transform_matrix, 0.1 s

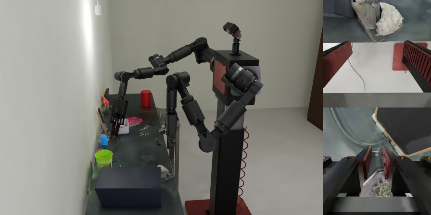R 664 0 26, 22 28 -93, 80 -60 0, 18. L 376 471 121, 1 2 -100, -1 -100 -2, 86. Camera 548 1776 839, -9 -93 -34, -100 10 0
right matrix: 0.558 0.801 0.215 0.664 0.749 -0.598 0.285 0.000 0.357 0.002 -0.934 0.026; gripper: 0.018
left matrix: 1.000 -0.009 0.012 0.376 -0.009 -1.000 0.015 0.471 0.012 -0.015 -1.000 0.121; gripper: 0.086

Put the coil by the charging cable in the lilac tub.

right matrix: 0.561 0.800 0.214 0.664 0.749 -0.600 0.281 0.000 0.353 0.003 -0.936 0.022; gripper: 0.020
left matrix: 1.000 -0.009 0.011 0.376 -0.009 -1.000 0.015 0.470 0.011 -0.015 -1.000 0.121
